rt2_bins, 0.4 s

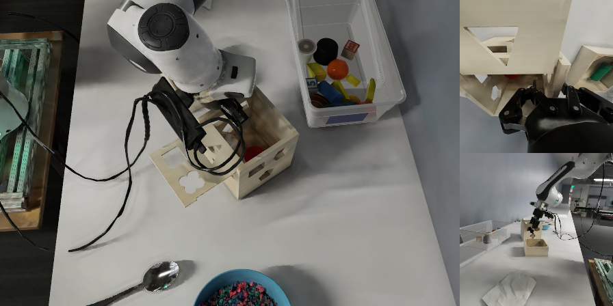R 575 -143 89, 30 18 -94, -52 86 0, 61. Camera 533 -614 842, 3 45 -89, 100 -7 0

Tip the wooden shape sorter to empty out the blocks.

0 128 128 128 128 128 128 81
